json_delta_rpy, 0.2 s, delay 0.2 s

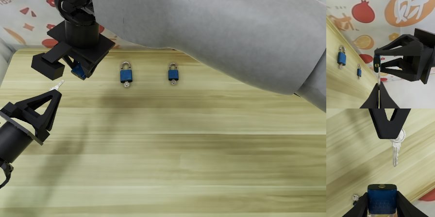R 537 132 149, -10 30 -95, 46 86 22, 34. L 467 175 151, 87 -49 -5, -9 -24 97, 1. Camera 242 -56 561, 44 2 -90, 3 -100 -1

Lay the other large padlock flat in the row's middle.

{"right": {"position": {"x": 0.5, "y": 0.1, "z": 0.2}, "rotation": {"roll": -0.2, "pitch": 0.1, "yaw": 0.4}, "grip": 0.00}, "left": {"position": {"x": 0.3, "y": -3.0, "z": -3.3}, "grip": 0.00}}
